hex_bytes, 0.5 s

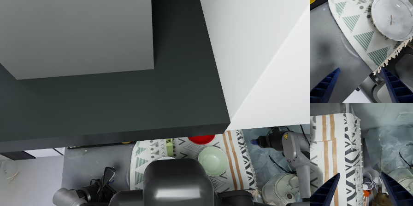R 499 1136 369, -13 93 34, 99 12 7, 81. L -193 1140 153, 48 82 31, 79 -25 -56, 81. Camera 1244, -2 89 46, 100 2 0

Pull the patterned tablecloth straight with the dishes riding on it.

7F57EF80E8077FE8023227FD81380A80080080033F
